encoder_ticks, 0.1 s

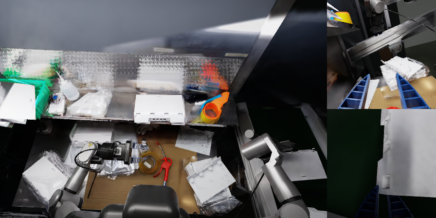R joints -85 -104 80 -100 -69 84 11, 369 -602 279, 16 -62 -76, -98 -20 -5, 12. L joints -24 41 -16 -89 -43 -72 11, 345 37 258, -5 -99 10, -98 3 -20, 44. Camera 42 -45 1269, 49 0 -87, 4 -100 2
1077,860,2957,908,1268,3002,2168,12,1771,2513,1868,1030,1557,1232,2179,44

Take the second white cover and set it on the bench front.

1078,857,2958,911,1268,3001,2167,3,1771,2512,1868,1030,1558,1232,2179,45
